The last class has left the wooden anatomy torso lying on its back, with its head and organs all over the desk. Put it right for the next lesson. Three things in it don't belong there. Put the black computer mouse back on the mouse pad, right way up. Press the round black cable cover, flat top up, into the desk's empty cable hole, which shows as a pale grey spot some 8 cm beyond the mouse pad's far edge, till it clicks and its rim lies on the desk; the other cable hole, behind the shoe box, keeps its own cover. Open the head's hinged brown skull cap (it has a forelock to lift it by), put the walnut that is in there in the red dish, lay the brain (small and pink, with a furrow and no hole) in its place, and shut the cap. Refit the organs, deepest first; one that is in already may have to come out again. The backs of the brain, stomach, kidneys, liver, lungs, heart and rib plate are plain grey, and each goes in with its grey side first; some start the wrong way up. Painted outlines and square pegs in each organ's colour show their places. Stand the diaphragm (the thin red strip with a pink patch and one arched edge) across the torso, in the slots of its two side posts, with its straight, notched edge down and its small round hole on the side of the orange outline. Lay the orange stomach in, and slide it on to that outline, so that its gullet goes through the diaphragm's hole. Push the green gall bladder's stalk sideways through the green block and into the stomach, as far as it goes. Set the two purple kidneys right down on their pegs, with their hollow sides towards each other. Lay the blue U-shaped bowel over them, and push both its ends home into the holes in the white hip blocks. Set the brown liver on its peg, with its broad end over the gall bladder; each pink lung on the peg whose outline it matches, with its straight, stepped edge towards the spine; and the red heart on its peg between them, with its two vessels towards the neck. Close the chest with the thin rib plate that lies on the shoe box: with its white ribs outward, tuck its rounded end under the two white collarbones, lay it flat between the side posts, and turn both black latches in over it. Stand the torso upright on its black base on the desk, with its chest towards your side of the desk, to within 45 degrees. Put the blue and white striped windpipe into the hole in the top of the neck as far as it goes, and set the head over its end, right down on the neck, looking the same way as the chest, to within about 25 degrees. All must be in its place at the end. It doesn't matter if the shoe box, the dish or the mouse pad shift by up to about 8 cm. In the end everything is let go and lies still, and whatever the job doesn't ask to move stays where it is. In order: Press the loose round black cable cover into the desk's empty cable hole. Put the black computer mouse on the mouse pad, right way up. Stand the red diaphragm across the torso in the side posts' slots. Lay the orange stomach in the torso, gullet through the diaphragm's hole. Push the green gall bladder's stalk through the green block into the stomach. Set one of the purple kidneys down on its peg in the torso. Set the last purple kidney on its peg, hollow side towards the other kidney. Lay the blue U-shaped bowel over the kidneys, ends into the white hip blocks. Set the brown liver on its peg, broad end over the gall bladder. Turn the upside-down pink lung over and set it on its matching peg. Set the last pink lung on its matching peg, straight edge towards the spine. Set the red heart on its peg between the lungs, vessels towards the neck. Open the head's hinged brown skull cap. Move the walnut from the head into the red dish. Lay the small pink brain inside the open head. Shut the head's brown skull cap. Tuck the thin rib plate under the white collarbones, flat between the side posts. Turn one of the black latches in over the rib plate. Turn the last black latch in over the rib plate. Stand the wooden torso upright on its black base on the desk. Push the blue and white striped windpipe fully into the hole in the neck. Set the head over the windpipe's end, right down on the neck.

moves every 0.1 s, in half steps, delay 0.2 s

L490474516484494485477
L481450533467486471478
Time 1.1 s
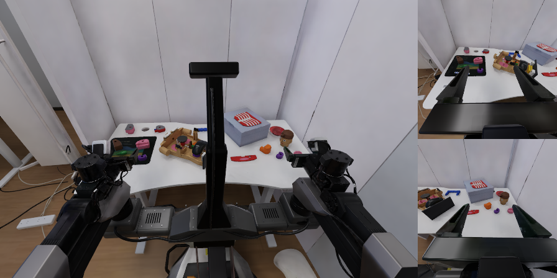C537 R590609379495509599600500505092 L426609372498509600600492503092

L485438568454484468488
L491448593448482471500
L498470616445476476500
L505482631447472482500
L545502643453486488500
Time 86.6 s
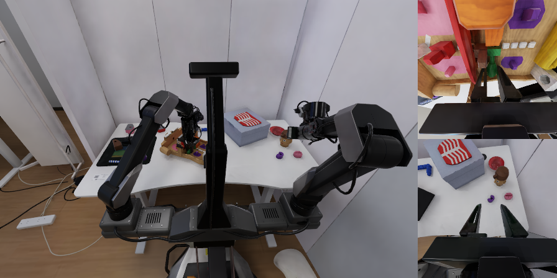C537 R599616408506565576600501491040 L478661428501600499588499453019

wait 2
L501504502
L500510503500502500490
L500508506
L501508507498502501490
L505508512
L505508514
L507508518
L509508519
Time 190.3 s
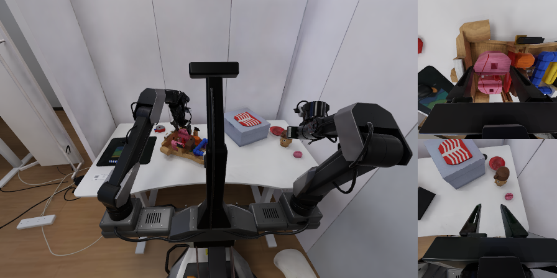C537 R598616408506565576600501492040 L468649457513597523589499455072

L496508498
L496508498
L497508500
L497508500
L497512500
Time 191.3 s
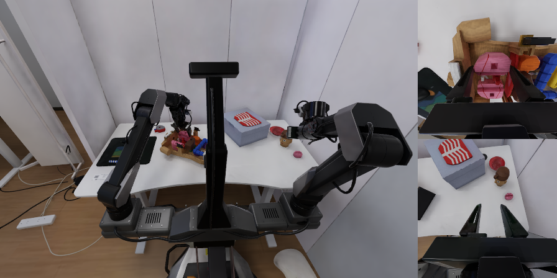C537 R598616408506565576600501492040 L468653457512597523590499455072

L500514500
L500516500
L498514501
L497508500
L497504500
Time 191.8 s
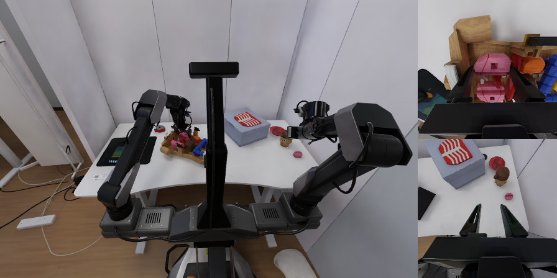C537 R598616408506565576600501492040 L468656457512597523590499456072

L497504500
hold
hold
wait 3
L500502500501500502514
L500502500501500502507
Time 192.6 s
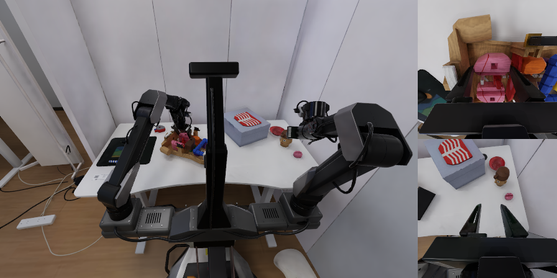C537 R598616408506565576600501492040 L468656457513596523589499455072

hold
L494502500
L494500500
L494500500
L494500500
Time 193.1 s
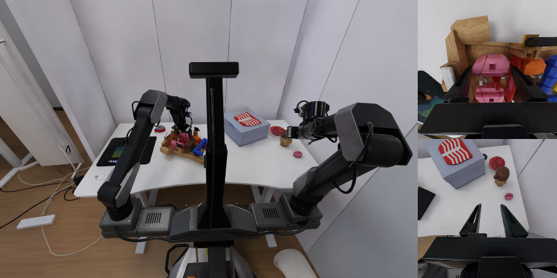C537 R598616408506565576600501492040 L469656457513596524589499455078

L497476500
L497452500
L500436503
L505432506
L499432511507498499507
L493432517510494499507
L474450549520480501500
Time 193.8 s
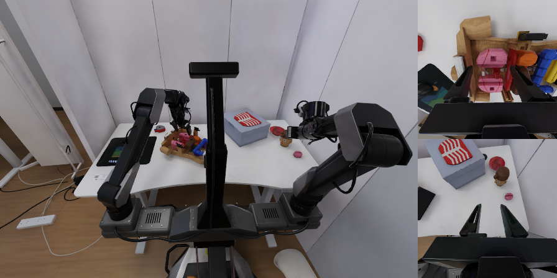C537 R598616408506565576600501492040 L466648456511597522590500456079

L458468576528468502500
L441494588531462502500
L432516586527458503500
L424530577524454500500
L420538572524454497500
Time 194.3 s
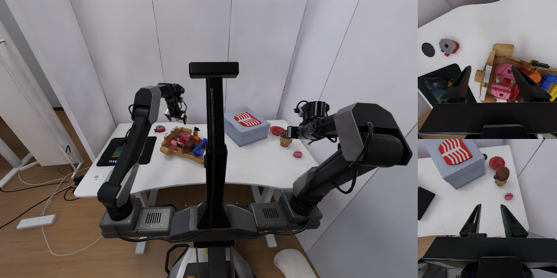C537 R598616408506565576600501492040 L456639471500591542597510479084

L414542559524452497500
L409546550524448497500
L414548535521452497500
L422546526520458496500
L441540514516468494500
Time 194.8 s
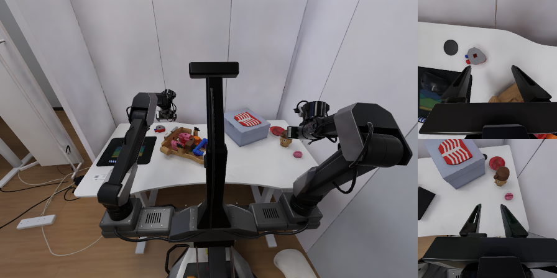C537 R598616408506565576600501492040 L434648487478579557596509525084

L455530510513474494500
L476524505510484496500
L488520505507492496500
L500518500505496496500
L504514502
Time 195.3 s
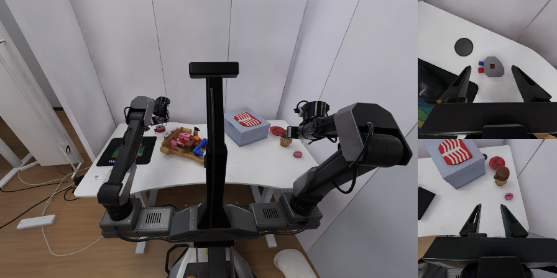C537 R598616408506565576600501492040 L421656490466573559587502549084

L507510502
L508506503
L507502502
L507498502
L507496502
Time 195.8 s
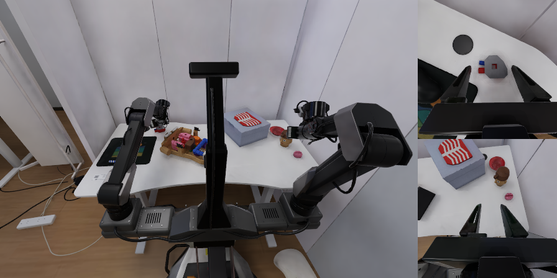C537 R598616408506565576600501492040 L420660490465573559587501550084

L508494503
L508494503
L508496503
L507496502
L504498502
L504498502
L504500502
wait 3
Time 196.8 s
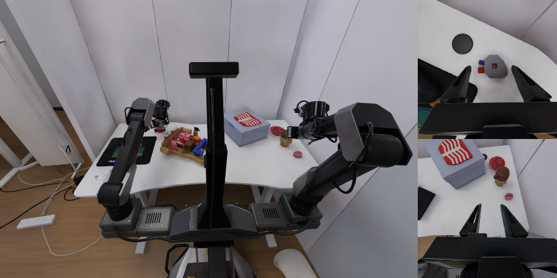C537 R598616408506565576600501492040 L421660490465573559586500550084

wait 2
L503512500
L504526502500502500500
L504534499
L500538494
L499532493
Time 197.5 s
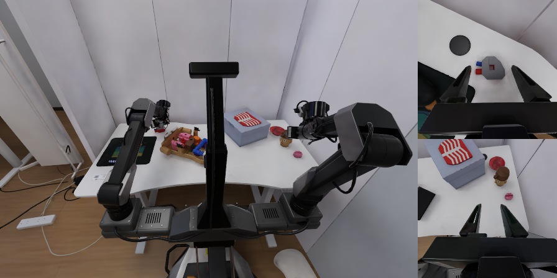C537 R598616408506565576600501492040 L421661491466572561587498550084

L499524496
L499518496
L499516496
L499512496
L499510496
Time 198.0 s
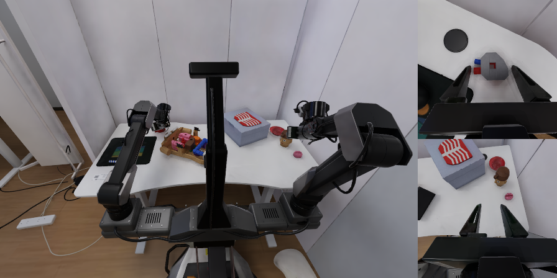C537 R598616408506565576600501492040 L422665491466572561587499550084

L499508496497502500472
L499506496497502500472
L497506497498500501484
L496506495498500501488
L497506497498500501488
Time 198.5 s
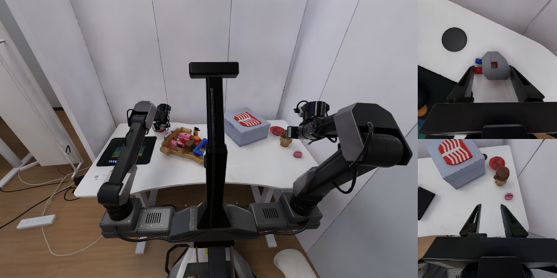C537 R598616408506565576600501492040 L422666491467572561587498549069

L497506497497500500488
L497504497
L497504497
L499504498
hold
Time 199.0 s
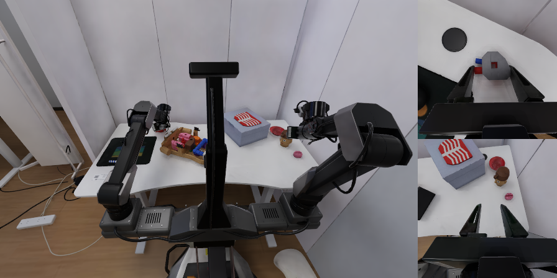C537 R598616408506565576600501492040 L422666491467572561587499549069

hold
hold
hold
R478492524493498519531 L499478498
R457482548486496539531 L502452499
R443476566478494548518 L525432505506502498490
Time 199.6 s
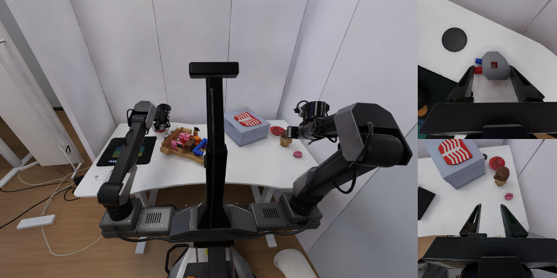C537 R597616409504566575600503492046 L422666490467573560587499549069

R439476567475494551500 L549418516514504498490
R439478564474496552500 L588404522523510493490
R439480561471498552500 L615406519526514490490
R439480555468498549500 L627412509526516490490
R440480553467498547500 L628418500525516489490
